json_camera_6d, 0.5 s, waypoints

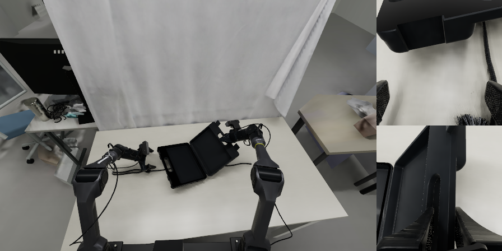R 211 78 997, -47 21 86, 86 -12 50, 20. L -213 199 1011, 64 31 70, 24 79 -56, 99. Camera 939, 1 -66 -76
{"right": {"position": [0.211, 0.078, 0.997], "rotation": [-0.211, -0.970, 0.121, 0.857, -0.124, 0.501], "gripper": 0.020}, "left": {"position": [-0.213, 0.199, 1.011], "rotation": [0.729, -0.527, -0.436, 0.238, 0.793, -0.561], "gripper": 0.099}}

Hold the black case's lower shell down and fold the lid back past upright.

{"right": {"position": [0.192, 0.061, 0.957], "rotation": [-0.372, -0.927, 0.044, 0.902, -0.349, 0.254], "gripper": 0.020}, "left": {"position": [-0.242, 0.191, 0.966], "rotation": [0.739, -0.543, -0.398, 0.246, 0.768, -0.591], "gripper": 0.100}}
